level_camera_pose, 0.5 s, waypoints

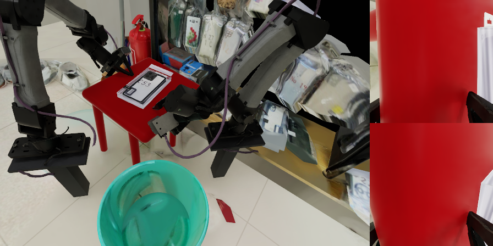R -39 477 449, -65 64 41, -51 -77 38, 69. L -194 468 651, 76 64 -15, 55 -74 -39, 66. Camera 859, 7 75 66, 100 -9 0
R490619362435564541449423538069 L451617413576564485555426461066

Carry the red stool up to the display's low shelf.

R494625364438566543445425537028 L452625414576563487555426461026
